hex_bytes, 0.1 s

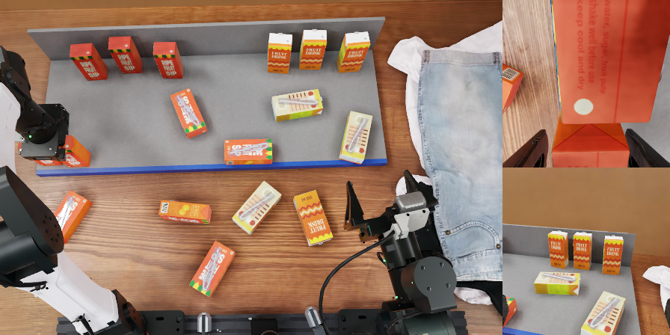R 203 702 201, -20 2 98, 98 0 20, 93. L -392 798 306, -1 100 1, -3 -1 100, 49. Camera 901, -2 95 31, 100 2 0

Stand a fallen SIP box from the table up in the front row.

80080080080080080001780981E7A67D881980C444
